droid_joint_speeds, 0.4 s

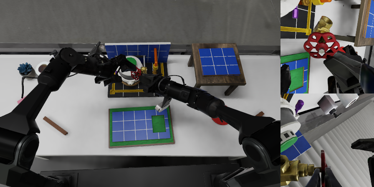R joints 25 97 -49 -53 -38 -105, 363 -11 200, 53 80 -29, -54 58 60, 4. L joints -18 100 -80 -52 56 -4, 366 51 235, 20 -72 -67, 10 -66 74, 78. Camera 3 5 849, 42 -1 -91, -2 -100 0

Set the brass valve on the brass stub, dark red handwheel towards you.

[0.00, 0.00, 0.00, 0.00, 0.00, 0.00, 1.00, -0.09, 0.13, -0.02, -0.06, -0.14, 0.05, 0.18]
